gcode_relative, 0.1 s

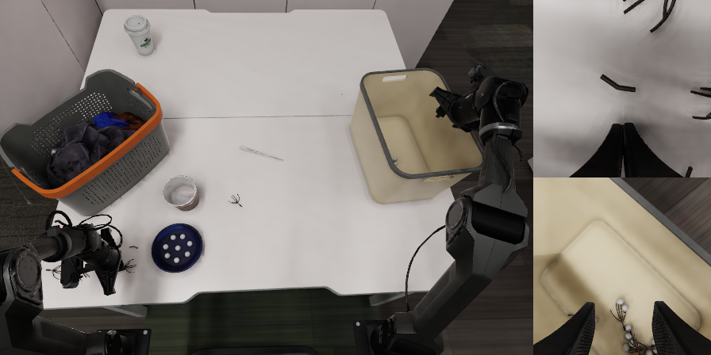R 494 -501 256, 46 -18 -87, -64 -75 -18, 39. L 199 352 12, -3 -1 -100, 97 26 -3, 2. Camera -2 -2 866, 48 -5 -88, -3 -100 3

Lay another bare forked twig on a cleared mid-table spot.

T1 G91 G1 X0.0 Y0.0 Z0.0 A0.0 B0.0 C0.0 S40.1
T2 G91 G1 X0.2 Y-0.4 Z6.4 A0.0 B0.0 C0.0 S0.0
